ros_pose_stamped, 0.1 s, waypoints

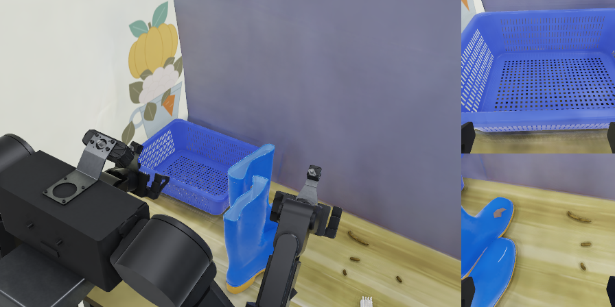R 445 -236 229, 75 20 -63, 23 -97 -4, 100. L 446 241 127, 93 2 -37, 1 -100 -2, 99. Camera -463 -652 1128, 66 46 -60, 57 -82 0
right_pose: {position: {x: 0.4452, y: -0.2356, z: 0.2290}, orientation: {x: -0.896, y: -0.099, z: -0.427, w: 0.067}}
right_gripper: {position: 0.0995}
left_pose: {position: {x: 0.4461, y: 0.2412, z: 0.1274}, orientation: {x: -0.826, y: -0.001, z: -0.563, w: 0.010}}
left_gripper: {position: 0.0991}

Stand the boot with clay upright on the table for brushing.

right_pose: {position: {x: 0.5052, y: -0.1818, z: 0.2890}, orientation: {x: -0.946, y: -0.087, z: -0.307, w: 0.065}}
right_gripper: {position: 0.0993}
left_pose: {position: {x: 0.4461, y: 0.2412, z: 0.1273}, orientation: {x: -0.827, y: -0.001, z: -0.562, w: 0.010}}
